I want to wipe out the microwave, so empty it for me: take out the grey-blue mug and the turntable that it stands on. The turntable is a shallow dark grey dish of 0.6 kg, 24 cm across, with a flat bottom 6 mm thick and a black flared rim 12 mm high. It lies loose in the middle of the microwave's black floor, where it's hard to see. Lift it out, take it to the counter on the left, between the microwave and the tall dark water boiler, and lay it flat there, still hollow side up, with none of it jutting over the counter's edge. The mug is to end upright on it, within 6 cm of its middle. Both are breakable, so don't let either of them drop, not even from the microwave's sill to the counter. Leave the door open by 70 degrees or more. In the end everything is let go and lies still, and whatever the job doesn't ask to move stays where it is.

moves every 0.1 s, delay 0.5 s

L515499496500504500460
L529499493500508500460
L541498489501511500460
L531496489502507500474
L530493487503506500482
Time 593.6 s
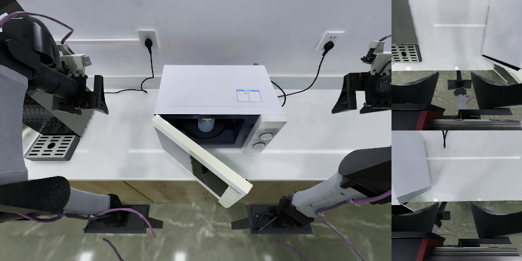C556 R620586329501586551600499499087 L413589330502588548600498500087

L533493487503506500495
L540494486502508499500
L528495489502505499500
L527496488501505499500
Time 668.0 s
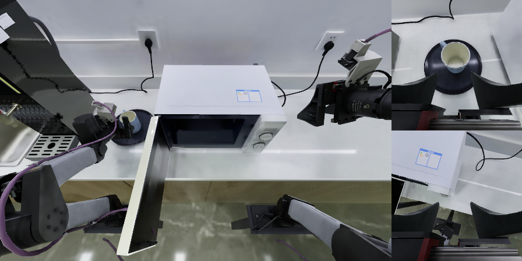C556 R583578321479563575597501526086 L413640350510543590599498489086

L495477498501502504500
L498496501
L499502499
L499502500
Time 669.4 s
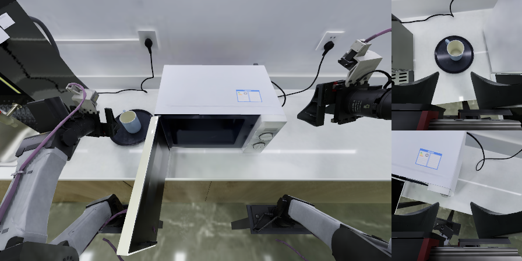C556 R583578321479563575597501526086 L411615336510554584599501488086

hold
hold
hold
hold
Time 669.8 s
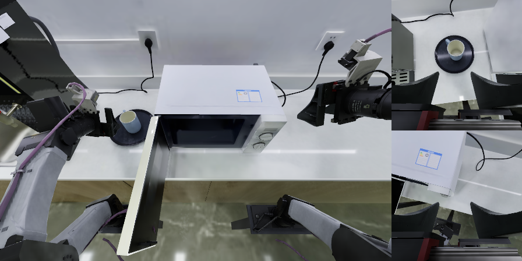C556 R583578321479563575597501526086 L411615336510555583599501488086

hold
hold
hold
hold
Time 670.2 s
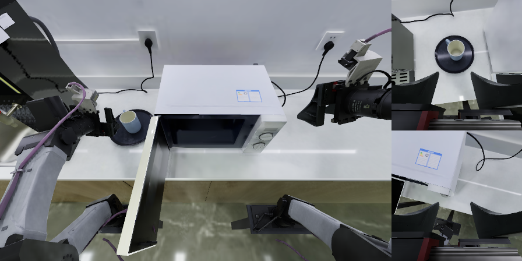C556 R583578321479563575597501526086 L411615337510555583599501488086

hold
hold
hold
hold
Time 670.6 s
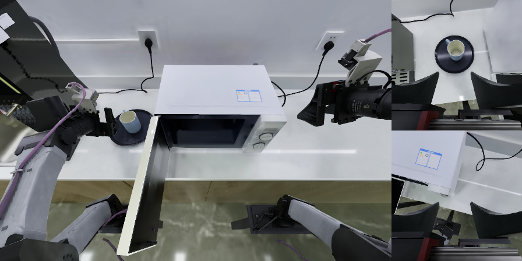C556 R583578321479563575597501526086 L411615337510555583599501488086

done
